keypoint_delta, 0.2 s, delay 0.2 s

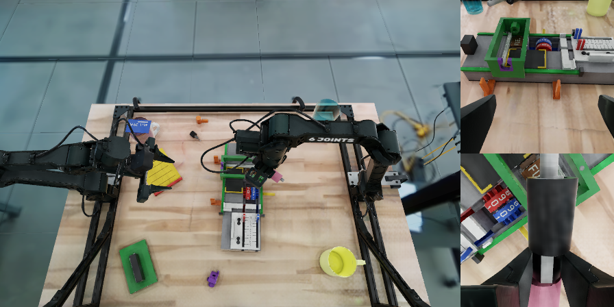R 116 769 298, 0 100 -1, 62 0 78, 20. L -188 741 271, 85 53 2, 2 1 -100, 80. Camera 937, -1 91 42, 100 1 0

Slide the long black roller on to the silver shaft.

R501503586515500515489499486 L500500500500500496500500505
